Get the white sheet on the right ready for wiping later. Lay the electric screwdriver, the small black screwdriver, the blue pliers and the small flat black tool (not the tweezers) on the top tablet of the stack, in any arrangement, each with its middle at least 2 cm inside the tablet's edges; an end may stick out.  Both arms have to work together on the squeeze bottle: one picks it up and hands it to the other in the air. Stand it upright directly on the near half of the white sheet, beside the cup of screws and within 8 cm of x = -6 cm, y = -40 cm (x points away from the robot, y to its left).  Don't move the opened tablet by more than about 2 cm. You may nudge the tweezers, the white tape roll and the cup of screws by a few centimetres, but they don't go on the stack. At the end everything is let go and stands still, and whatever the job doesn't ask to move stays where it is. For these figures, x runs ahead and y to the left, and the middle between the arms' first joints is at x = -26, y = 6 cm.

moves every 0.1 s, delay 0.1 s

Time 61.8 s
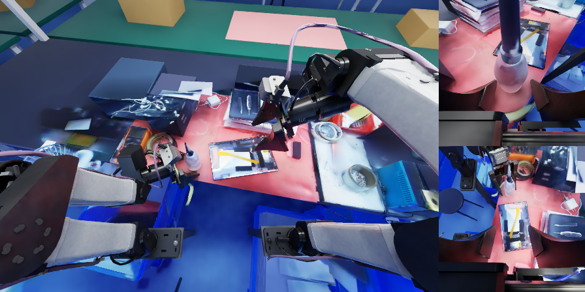C561 R523589308416554499499501600077 L476633305585526545547497412082

L501497506
L501497505
L502497505
L502497505
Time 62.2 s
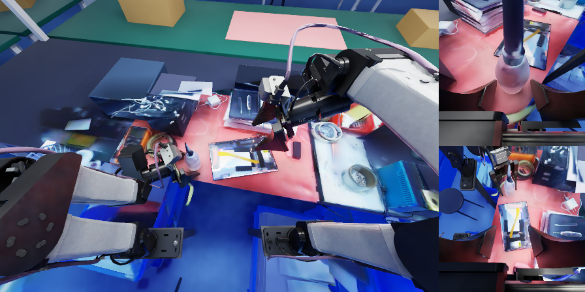C561 R523590308416554499499501600077 L476633305585526546549496413082

L501498504
L500498503
L500499502501499500460
L500499501501500500460
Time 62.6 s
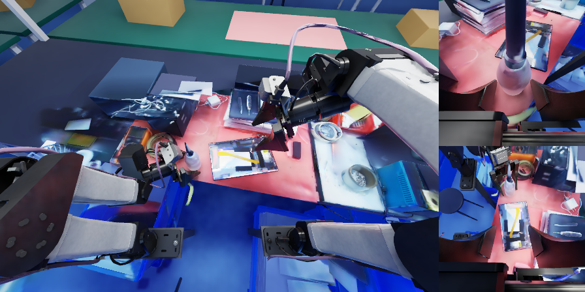C561 R523590308416554499499501600077 L476632306584526547550497413066

L500500500500500500460
L500500500500500500460
L500500500500500500460
L500500500500500500460
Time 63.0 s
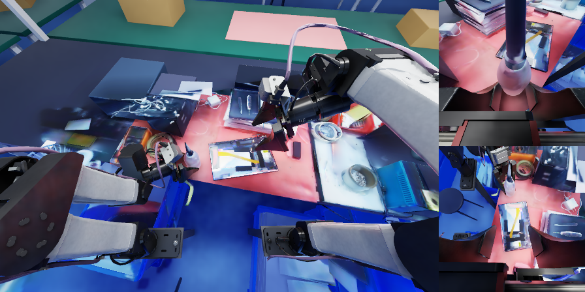C561 R523590308416554499499501600077 L476632306584525548550497413054

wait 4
L500495500
L500489500
L510475500500504500490
L520462500500509500490
L543453501500518500490
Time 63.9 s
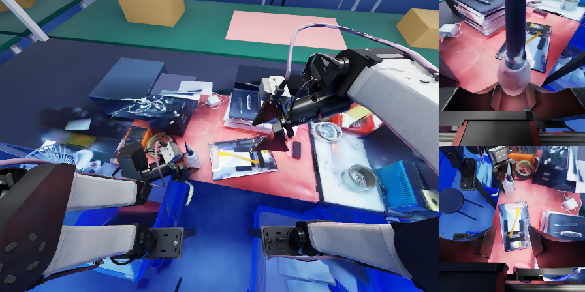C561 R523590308416554499499501600077 L479628306586525545547499412054

L559450502498524500490
L570453499495528500490
L570454498495528501490
L555464498494522501490
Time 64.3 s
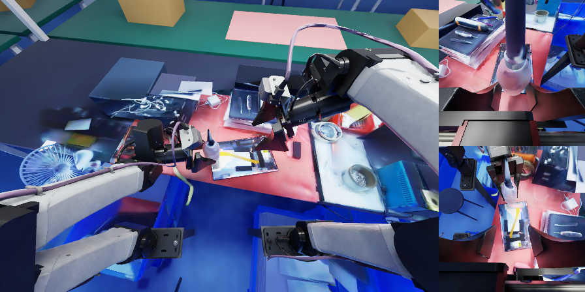C561 R523590308416554499499501600077 L501611308595524518518503402054

L541475496494518502490
L520487494495511501490
L508492495497507501490
L502493495499505499490
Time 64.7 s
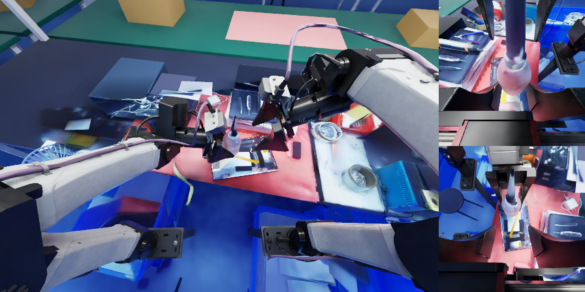C561 R523590308416554499499501600077 L510607308596527506507497400054

L502491497501504499490
L503489499502504498490
L503488500502504498490
L503489500502504498490
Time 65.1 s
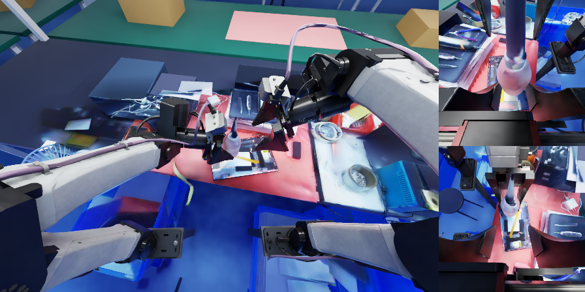C561 R523590308416554499499501600077 L510607307596527504506495400054

L502492500502503498490
L501497499
hold
hold
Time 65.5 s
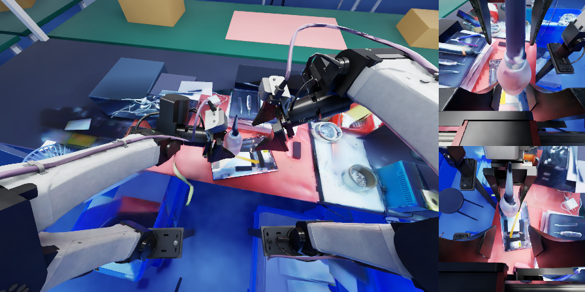C561 R523590308416554499499501600077 L511604307597526502503497400054

hold
hold
R495501499
R490503498
R479505497
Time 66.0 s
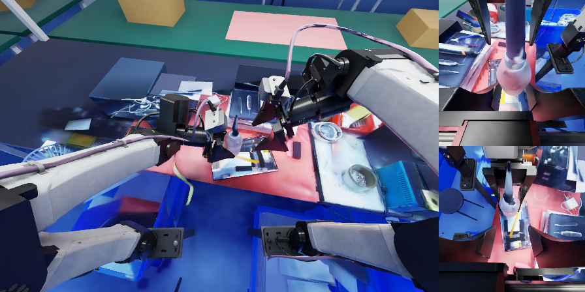C561 R522590308416554499499501600077 L511604307597526502503497400054

R473505498501499499500
R475503501
R479502505
R483501507
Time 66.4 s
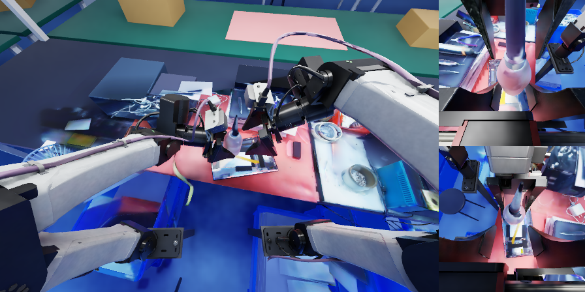C561 R515592305416554496497502600077 L511604307597526502503497400054

R484501506
R485499505
R487499505
R490499504
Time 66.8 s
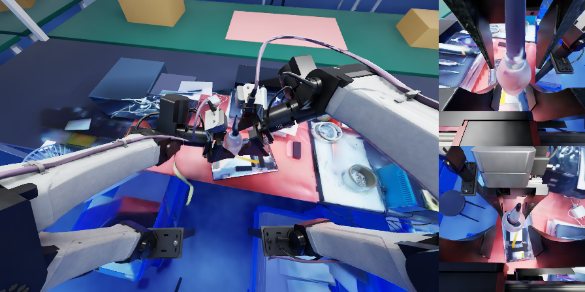C561 R510593305416555496498503600077 L511604307597526502503497400054

R491499504
R490499504
R489499504
R491498504
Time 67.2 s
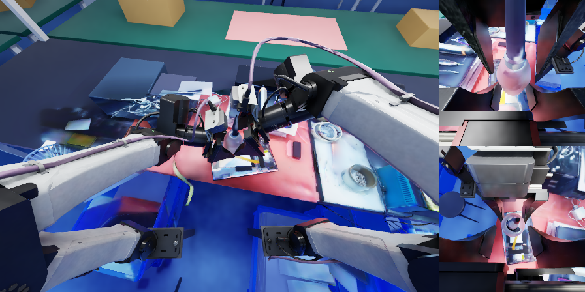C561 R508593305416555497498503600077 L511604307597526502503497400054

R494498504
R497498503
R497498503
R497498502
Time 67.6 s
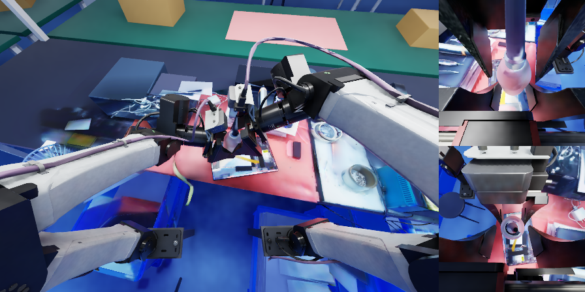C561 R507593306416555497499503600077 L511604307597526502503497400054

R497498502
R498498502
R498498501
R499499501501500500460
